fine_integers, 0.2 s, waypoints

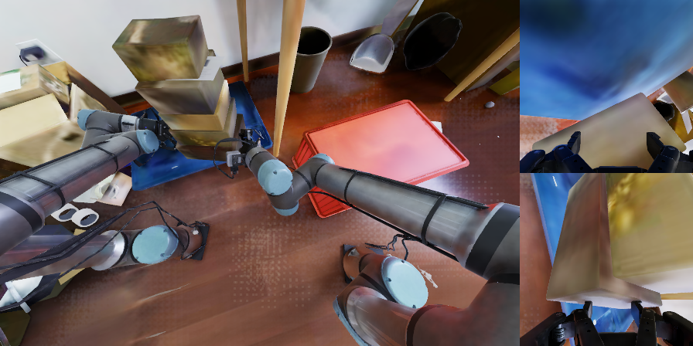R 403 151 250, 67 48 -56, 65 0 76, 57. L 430 386 237, 23 -85 -48, 89 -1 45, 88. Camera 79 6 766, 36 10 -93, 12 -99 -6
40291,15050,24995,15963,20201,13064,5680,42960,38576,23696,16719,12750,-4666,8760

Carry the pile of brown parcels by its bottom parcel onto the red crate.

35476,8248,26969,15578,20731,13348,5621,37247,31403,25767,16390,12985,-4487,8760
